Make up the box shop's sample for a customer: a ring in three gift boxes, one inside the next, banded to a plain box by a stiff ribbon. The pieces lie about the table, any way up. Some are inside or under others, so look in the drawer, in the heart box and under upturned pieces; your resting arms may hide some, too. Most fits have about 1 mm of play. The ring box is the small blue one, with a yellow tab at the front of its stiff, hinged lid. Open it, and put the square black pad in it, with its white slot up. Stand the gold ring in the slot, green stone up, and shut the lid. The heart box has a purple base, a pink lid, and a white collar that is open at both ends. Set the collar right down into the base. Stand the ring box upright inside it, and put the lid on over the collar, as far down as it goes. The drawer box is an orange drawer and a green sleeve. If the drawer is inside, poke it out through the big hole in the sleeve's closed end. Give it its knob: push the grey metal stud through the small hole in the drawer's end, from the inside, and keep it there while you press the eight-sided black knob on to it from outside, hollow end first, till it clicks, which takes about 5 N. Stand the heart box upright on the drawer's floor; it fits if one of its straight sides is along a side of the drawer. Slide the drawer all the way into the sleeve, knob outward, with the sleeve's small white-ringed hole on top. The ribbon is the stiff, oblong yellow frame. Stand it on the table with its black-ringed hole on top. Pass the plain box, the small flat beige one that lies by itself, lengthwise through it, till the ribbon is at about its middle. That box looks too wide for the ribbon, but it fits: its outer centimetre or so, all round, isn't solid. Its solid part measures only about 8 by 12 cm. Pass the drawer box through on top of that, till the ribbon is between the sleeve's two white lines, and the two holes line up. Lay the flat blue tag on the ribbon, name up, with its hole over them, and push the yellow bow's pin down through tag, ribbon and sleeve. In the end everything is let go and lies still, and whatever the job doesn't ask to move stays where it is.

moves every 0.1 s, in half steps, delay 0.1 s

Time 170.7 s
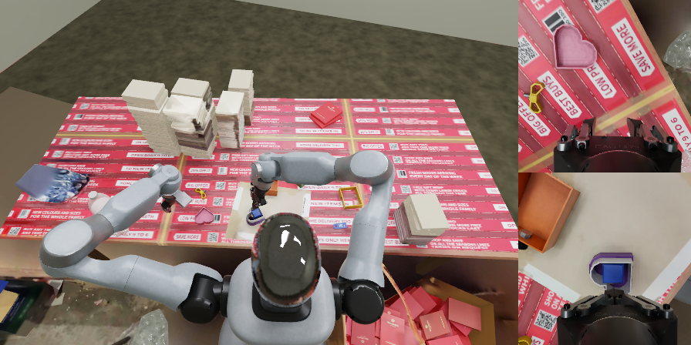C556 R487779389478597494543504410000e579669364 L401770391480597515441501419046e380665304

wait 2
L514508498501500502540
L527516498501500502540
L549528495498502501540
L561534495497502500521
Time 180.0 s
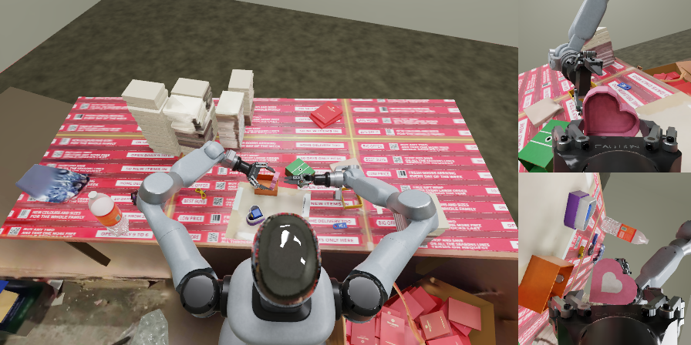C556 R520762417400505503494408462090e622706347 L510767418589538475463528411076e409700361

R511498507491508505500 L514494504498500494490e500530500
R512498505490510506500 L507496502
R511496507489510509500 L501496502
R508498503494506505500e500492500 L501496502
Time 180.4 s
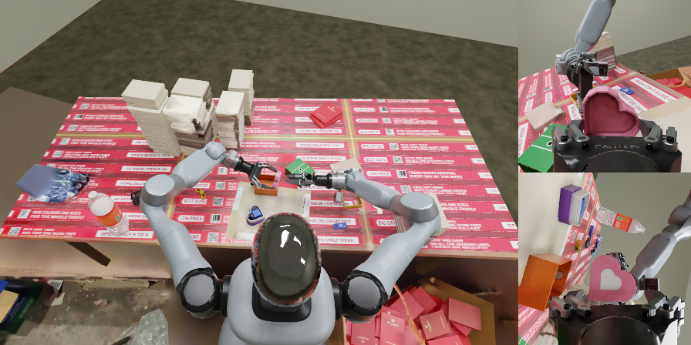C556 R522761419401500510497405469090e623706345 L512767419590535475464528411076e410704361

Re495488507
hold
hold
hold
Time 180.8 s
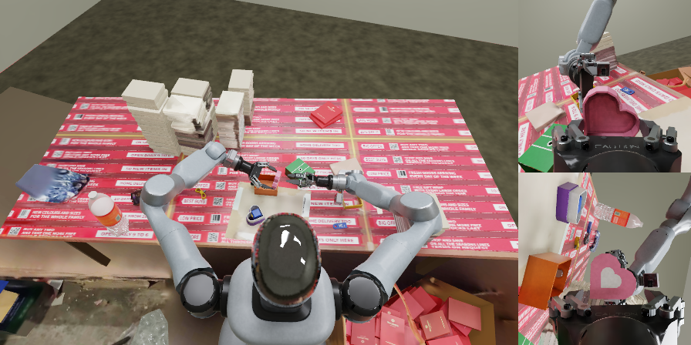C556 R522761419401499511497405470090e623706346 L512767419590535475464528411076e410704361

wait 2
R484498500
R470498502
R465498499
R472496501
R479498500e488490513
